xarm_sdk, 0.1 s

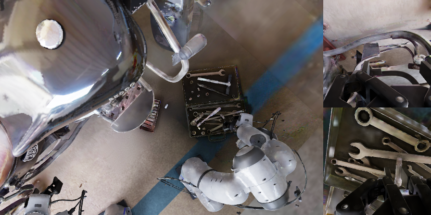R 162 -586 30, 34 -6 -94, -3 100 -8, 26. L 348 323 367, 47 1 -88, -2 100 0, 88. Camera 314 -201 1399, 8 -6 -100, -50 -87 1
right.set_servo_cartesian([162.5, -585.6, 29.6, -175.4, 19.6, -176.5])
right.set_gripper_position(248)
left.set_servo_cartesian([348.3, 323.2, 367.3, -179.7, 28.0, -178.7])
left.set_gripper_position(847)

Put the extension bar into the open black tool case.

right.set_servo_cartesian([163.9, -584.2, 29.8, -176.0, 20.0, -176.8])
right.set_gripper_position(256)
left.set_gripper_position(848)
